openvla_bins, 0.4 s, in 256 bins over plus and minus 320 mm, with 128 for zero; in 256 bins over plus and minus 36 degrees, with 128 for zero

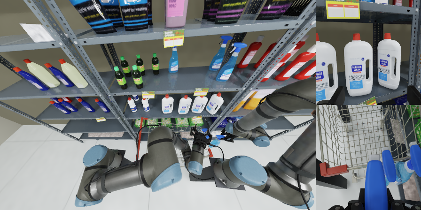R 600 310 843, -43 56 71, 11 -74 66, 29. L 352 173 705, 45 -68 58, 89 30 -34, 87. Camera 479, -7 -65 -75

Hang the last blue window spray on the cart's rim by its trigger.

120 151 142 131 98 120 0 128 128 128 128 128 128 255
